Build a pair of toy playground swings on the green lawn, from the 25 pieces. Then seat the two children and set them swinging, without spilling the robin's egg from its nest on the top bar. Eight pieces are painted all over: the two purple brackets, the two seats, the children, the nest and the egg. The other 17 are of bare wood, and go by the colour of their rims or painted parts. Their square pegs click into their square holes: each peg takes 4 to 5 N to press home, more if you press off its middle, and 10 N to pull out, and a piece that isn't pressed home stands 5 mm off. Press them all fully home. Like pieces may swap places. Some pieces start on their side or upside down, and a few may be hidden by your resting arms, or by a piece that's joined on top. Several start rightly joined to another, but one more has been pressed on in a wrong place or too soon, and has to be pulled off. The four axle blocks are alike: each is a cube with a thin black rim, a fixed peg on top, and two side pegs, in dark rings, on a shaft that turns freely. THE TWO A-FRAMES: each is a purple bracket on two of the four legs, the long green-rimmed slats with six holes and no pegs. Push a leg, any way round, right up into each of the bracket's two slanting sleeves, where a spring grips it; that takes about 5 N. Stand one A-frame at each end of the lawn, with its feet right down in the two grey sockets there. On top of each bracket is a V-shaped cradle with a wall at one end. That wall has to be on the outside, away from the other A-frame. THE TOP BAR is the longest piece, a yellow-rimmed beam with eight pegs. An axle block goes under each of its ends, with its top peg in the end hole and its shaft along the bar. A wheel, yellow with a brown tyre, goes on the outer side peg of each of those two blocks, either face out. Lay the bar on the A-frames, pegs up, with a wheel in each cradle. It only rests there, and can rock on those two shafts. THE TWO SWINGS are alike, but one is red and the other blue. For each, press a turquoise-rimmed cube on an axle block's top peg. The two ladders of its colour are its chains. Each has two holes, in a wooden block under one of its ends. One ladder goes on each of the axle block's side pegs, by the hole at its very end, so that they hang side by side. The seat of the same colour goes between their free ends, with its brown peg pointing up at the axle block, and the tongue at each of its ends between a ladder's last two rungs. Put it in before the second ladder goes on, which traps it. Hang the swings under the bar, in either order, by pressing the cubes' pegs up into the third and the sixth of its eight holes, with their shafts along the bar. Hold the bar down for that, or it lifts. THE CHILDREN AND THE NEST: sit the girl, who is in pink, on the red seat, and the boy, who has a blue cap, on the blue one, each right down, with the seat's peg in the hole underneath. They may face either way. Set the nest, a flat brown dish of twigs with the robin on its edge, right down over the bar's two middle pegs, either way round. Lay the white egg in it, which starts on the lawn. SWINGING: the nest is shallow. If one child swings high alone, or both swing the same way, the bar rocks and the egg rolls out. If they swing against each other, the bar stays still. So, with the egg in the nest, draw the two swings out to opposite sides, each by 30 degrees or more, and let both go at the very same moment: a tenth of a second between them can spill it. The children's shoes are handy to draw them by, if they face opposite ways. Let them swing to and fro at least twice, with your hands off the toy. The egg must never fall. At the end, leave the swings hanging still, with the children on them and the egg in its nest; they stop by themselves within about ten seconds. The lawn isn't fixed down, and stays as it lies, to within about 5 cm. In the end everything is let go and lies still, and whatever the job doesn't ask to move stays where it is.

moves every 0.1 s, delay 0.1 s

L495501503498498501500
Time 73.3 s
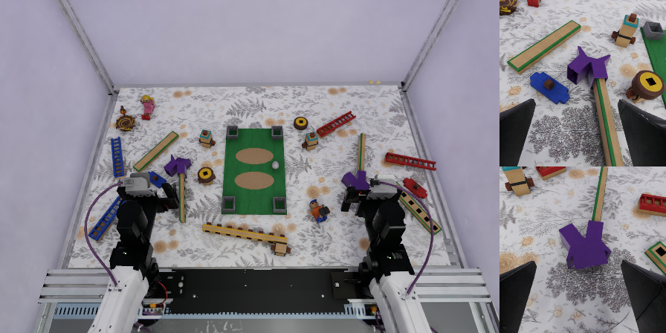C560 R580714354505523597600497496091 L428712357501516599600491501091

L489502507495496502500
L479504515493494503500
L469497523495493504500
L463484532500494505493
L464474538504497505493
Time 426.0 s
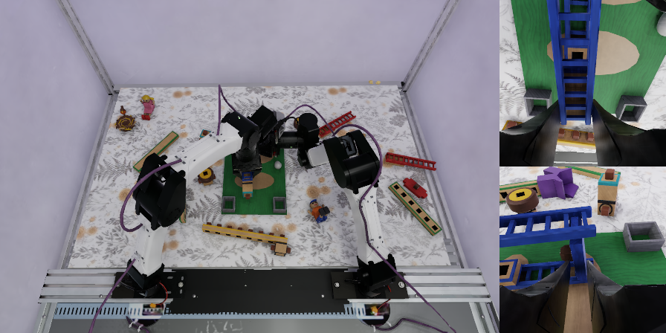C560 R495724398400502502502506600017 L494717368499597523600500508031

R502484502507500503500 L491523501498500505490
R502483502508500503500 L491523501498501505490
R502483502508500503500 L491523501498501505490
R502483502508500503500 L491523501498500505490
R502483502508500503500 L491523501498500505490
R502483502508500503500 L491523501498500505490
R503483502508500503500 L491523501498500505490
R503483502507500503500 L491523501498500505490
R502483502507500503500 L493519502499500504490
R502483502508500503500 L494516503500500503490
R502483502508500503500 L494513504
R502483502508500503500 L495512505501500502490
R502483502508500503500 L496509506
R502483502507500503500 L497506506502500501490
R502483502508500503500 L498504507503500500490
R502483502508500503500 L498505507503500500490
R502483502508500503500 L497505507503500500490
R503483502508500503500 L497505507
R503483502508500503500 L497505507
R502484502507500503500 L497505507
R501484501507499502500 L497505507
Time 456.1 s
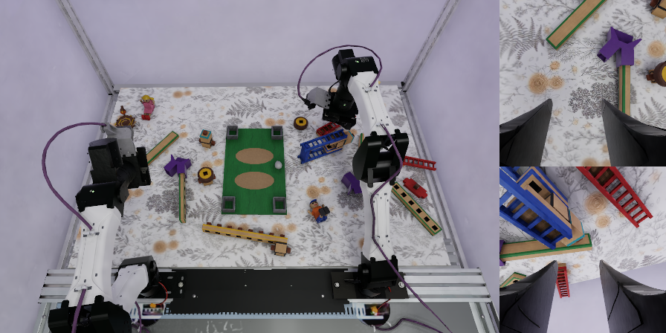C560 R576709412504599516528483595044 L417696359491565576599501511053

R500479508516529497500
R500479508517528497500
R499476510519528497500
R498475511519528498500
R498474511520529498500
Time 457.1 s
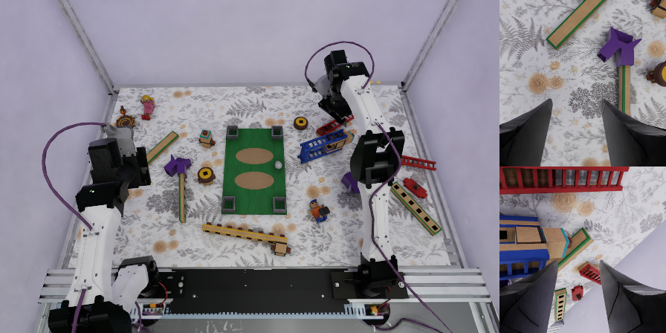C560 R579712417526592530574461555044 L417696359491565576599501511053

R496476513524527500505
R495475513525527501500
R495475513525527501500
R496474514526527502500
R496472515527527502500
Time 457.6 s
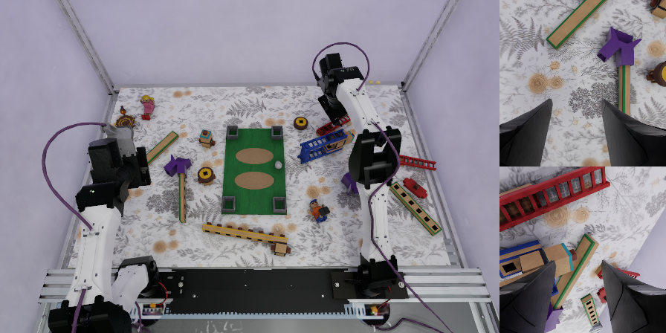C560 R579714419537586536585454524049 L417696359491565576599501511053

R496475514527526502500
R495475514527526502500
R495475514528526502500
R495473515529525502500
R495475515529525503500
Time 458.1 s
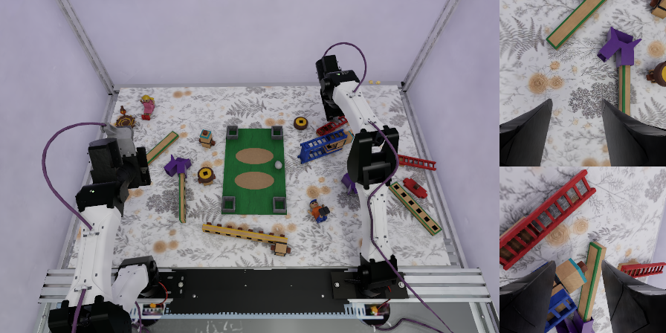C560 R578716422546579540588453491049 L417696359491565576599501511053

R496474514529525503500
R496471516531525503500
R496472515531525503500
R496474514531524503500
R496474514531524503500
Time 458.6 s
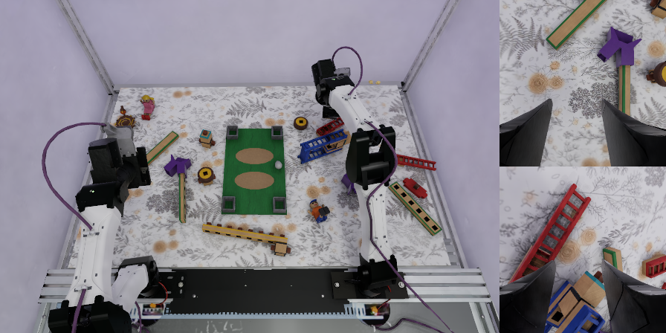C560 R578718425555571543582461459049 L417696359491565576599501511053

R496474515532523503500
R496474515532523503500
R497477514532523503500
R497478513532523503500
R498484511532523503500
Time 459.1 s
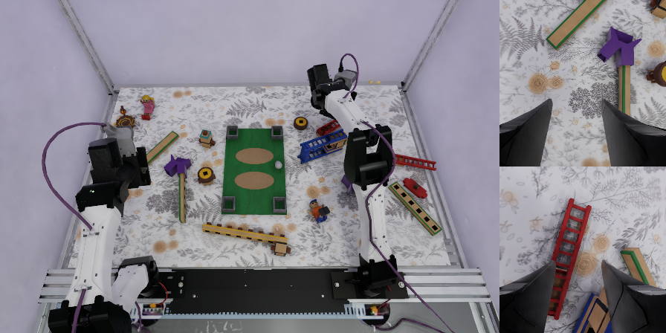C560 R578720428564562546570477433049 L417696359491565576599501511053

R499489510530522502500
R498488508525517501500
R498487506520513500500
R498491504514509499500
R498494501510507498500
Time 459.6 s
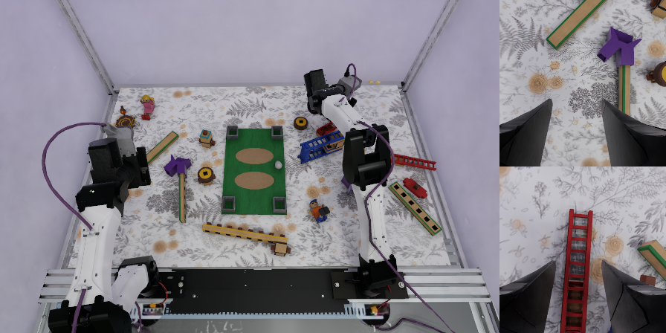C560 R578722430570555546558494419049 L417696359491565576599501511053

R498495500508506498500
R498498499507505497500
R498501498506505497500
R498502498505505497500
R497499500505504497500
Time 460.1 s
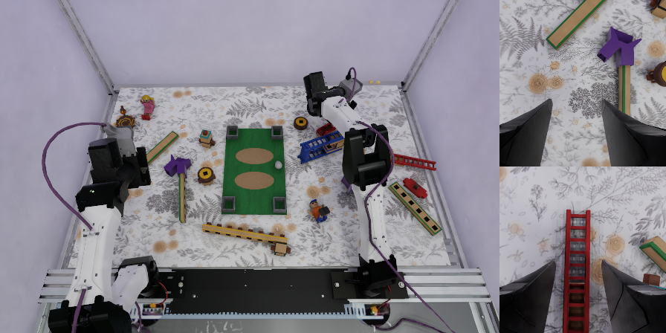C560 R578724429571555544555497416049 L417696359491565576599501511053

R496496500505503497500
R496493500505503497500
R496491501505502496500
R497491501505502496500
R497491500505502496500
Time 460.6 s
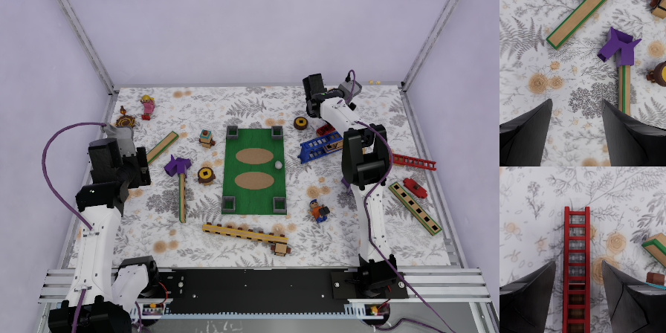C560 R578725429571554544554497416049 L417696359491565576599501511053

R497491500505502497500
R497491500504502497500
R497490500505502497500
R497490501505502497500
R497490501505502497500
R497490500505502497500
R497490500505502497500
R497490500505502497500
R497489500505502497500
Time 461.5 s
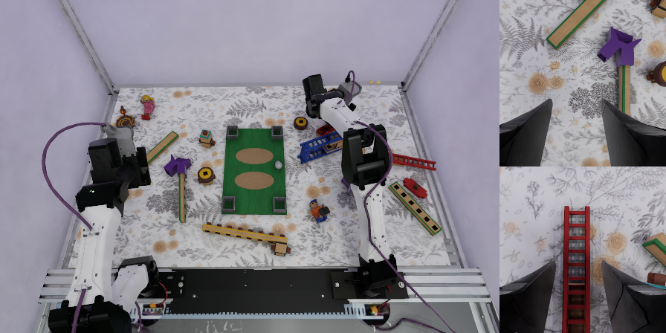C560 R578726429572554544554497416049 L417696359491565576599501511053

R497489501505502497500
R497489501504502497500
R498490501504501498500
R499490501503501499500
R500491501503501499500
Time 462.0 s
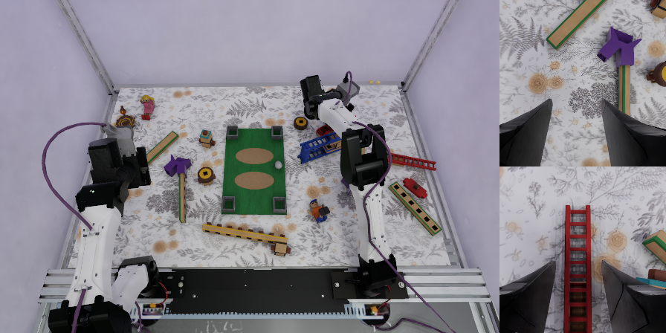C560 R577726429573552544553498415049 L417696359491565576599501511053

R500491501503501499500
R500491501503501499500
R500491501503501499500
R500491501
R500491500
R500492500
R499492500
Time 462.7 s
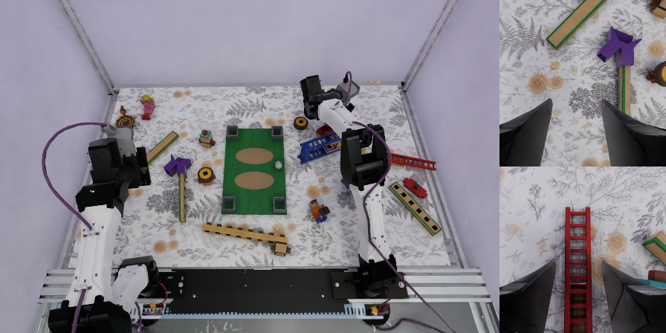C560 R578726429574551544553498415049 L417696359491565576599501511053

R499492501
R499491501
R499491501
R499491501
R499491501
R499491501
R499492501
R499492501
R499492501
